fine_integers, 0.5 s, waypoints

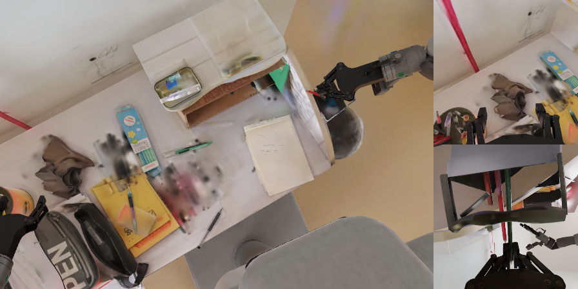R 363 -261 173, 15 89 -43, -99 17 0, 4. L 360 444 221, 76 -28 -59, -36 -93 -1, 72. Camera 173 77 1058, 18 -7 -98, -37 -93 0
36338,-26139,17299,-13748,16235,8713,419,35989,44370,22059,26265,-4945,13360,7240

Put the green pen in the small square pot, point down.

35938,-27219,20293,-13354,16551,8790,2354,35988,44370,22058,26265,-4945,13360,7240
